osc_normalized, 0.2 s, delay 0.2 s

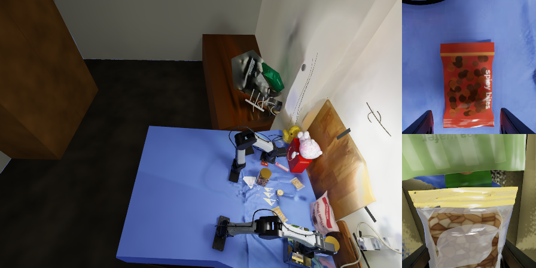R 446 -202 61, 0 -3 -100, 100 -4 0, 53. L 206 369 52, 0 33 -95, 100 -6 -2, 55. Camera -34 -550 1382, -19 59 -78, 95 30 0

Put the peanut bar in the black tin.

[-0.005, -0.010, -0.044, 0.001, 0.004, 0.014, -0.03, 0.000, 0.000, 0.000, 0.000, 0.000, 0.000, -0.15]
